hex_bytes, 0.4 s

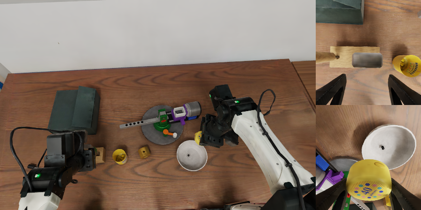R 165 664 228, -23 97 1, -19 -3 -98, 53. L -263 669 164, -3 89 46, 100 -1 8, 57. Camera 819, -1 88 48, 100 1 0

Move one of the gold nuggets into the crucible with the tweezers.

9297BB7A48867FA8D78637FD7FC8048057F77FB607
